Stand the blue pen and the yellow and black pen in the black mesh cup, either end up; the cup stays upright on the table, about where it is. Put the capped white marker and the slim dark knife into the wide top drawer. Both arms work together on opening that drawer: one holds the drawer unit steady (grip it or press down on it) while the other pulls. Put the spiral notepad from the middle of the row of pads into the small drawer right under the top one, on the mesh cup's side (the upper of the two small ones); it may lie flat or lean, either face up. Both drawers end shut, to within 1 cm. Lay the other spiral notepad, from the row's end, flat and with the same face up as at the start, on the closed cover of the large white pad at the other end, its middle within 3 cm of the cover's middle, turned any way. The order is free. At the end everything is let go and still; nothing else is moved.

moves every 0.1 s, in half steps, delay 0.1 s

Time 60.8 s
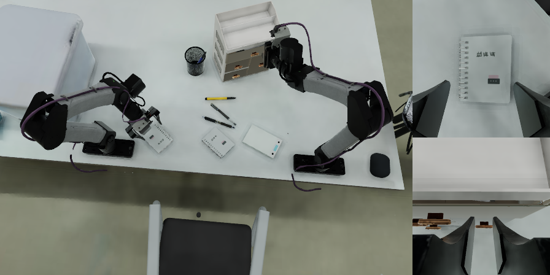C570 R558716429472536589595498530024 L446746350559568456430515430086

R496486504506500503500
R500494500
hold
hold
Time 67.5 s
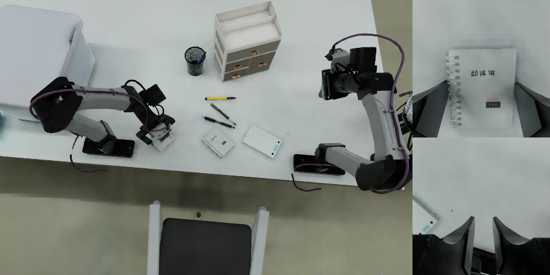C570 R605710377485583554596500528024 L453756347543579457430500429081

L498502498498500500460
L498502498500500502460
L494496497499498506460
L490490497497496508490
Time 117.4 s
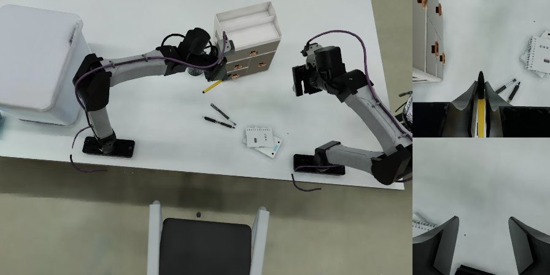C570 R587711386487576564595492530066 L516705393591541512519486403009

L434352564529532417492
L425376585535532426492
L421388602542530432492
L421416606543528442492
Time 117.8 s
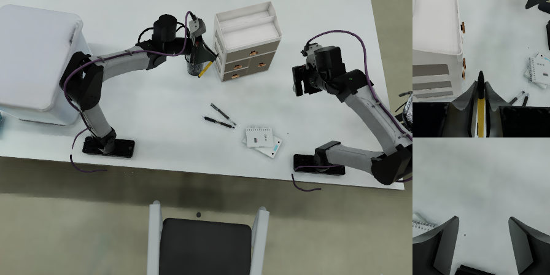C570 R587711386487576564595492530066 L503697412599512509510489401009

L432460589534520459492
L442482574528514471492
L469466533524512478492
L487448507522510482492
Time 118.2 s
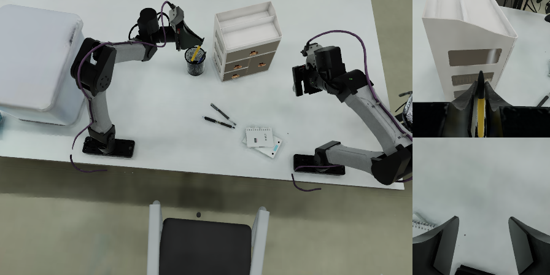C570 R587711386487576564595492530066 L492708430600501508508490401009

L499426490523510484492
L499420488523508486492
L501426488519508488492
L501428488519506488492
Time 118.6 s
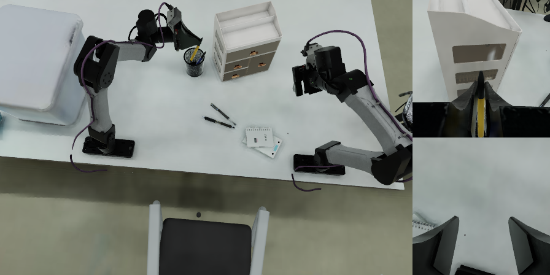C570 R587711386487576564595492530066 L492707430600499506506492401009

L501428490519506488492
L499428490519506488492
L499432492517504488492
L499440492515504491492
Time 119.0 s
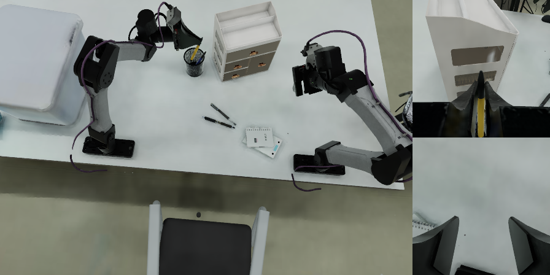C570 R587711386487576564595492530066 L493705430600497504504494400009

L499450494511502493492
L497460494510500495492
L500478498
hold
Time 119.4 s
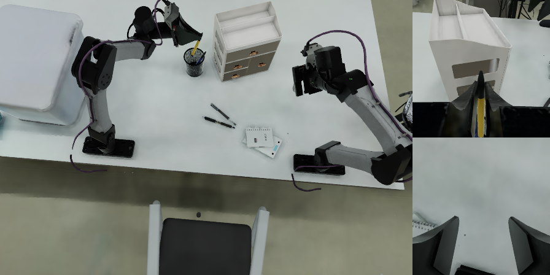C570 R587711386487576564595492530066 L492697429600493503503501400009

L500510502
L500512504
L500512504
L500512504
L500512502
L500512502
L500512502
L500512502
L500512502
L500520500
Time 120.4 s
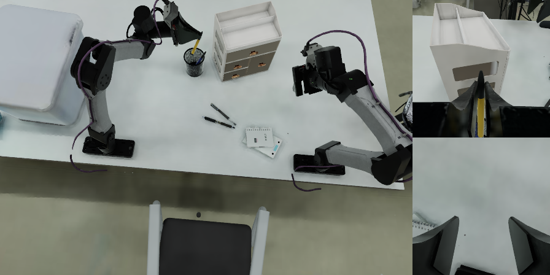C570 R587711386487576564595492530066 L492697428600493503503501400009

L498528500
L498542496
L495556494498500500492
L495572492
L495582492500502498492
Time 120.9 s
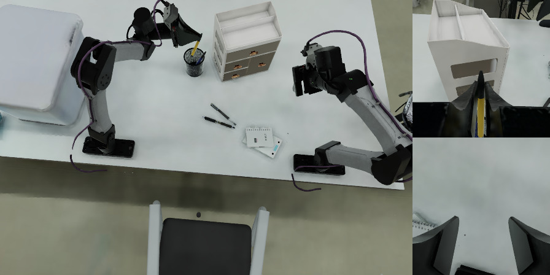C570 R587711386487576564595492530066 L492701428600493503503500400009

L497588494
L497590494504502498492
L497592494
L497594494502500498492
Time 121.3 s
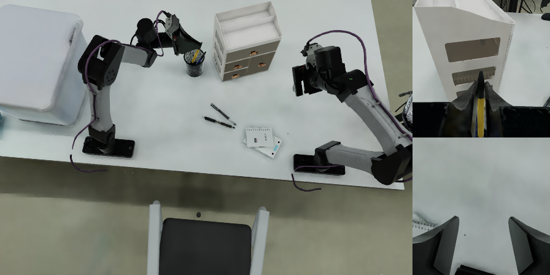C570 R587711386487576564595492530066 L492714428600493503503500400009

L497582492498500500492
L497570492
L495548490498502500492
L495536492498502500492
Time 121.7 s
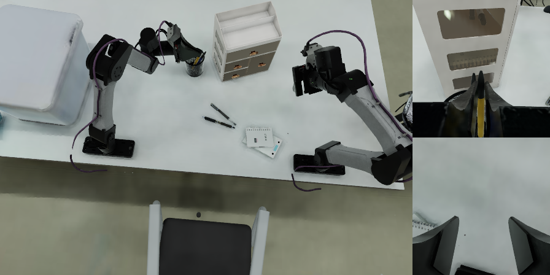C570 R587711386487576564595492530066 L492723428600494503503499400009

L497528490
L495526490
L495526492
L495526492
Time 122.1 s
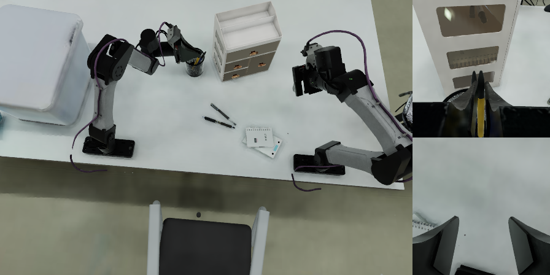C570 R587711386487576564595492530066 L492724428600493503503499400009

L495526490
L495526492
L495524492
L497516494
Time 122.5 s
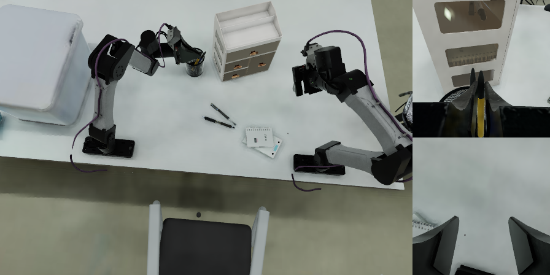C570 R587711386487576564595492530066 L492726427600494503503498400009

L498504496
hold
hold
hold
